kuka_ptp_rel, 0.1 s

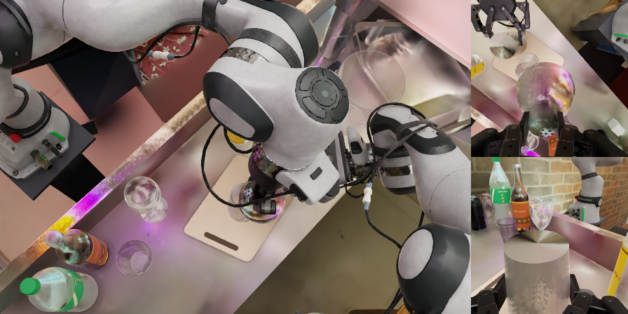R joints -15 25 35 -132 50 104 -150, 279 -138 155, -67 68 -30, 71 70 0, 72. L joints -43 32 -47 -62 14 78 -35, 159 -149 407, -16 9 -98, -76 -65 6, 36. Camera -26 -257 1213, 25 21 -95, 64 -77 0

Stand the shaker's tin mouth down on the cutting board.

R: PTP_REL {A1 0.07, A2 0.87, A3 -0.19, A4 0.29, A5 -0.38, A6 0.48, A7 -0.18}
R: GRIP(31.5)
L: GRIP(0.3)
